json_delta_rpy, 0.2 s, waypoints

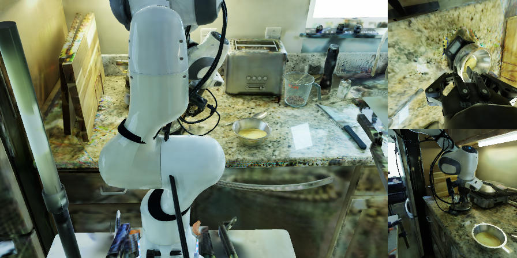R 539 -25 79, 14 38 -91, 32 85 41, 34. Camera -580 -50 804, 82 -2 -57, -3 -100 0

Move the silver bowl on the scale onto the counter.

{"arm": {"position": {"x": 5.1, "y": -1.3, "z": -4.2}, "rotation": {"roll": 0.0, "pitch": 0.1, "yaw": 0.7}, "grip": 0.00}}
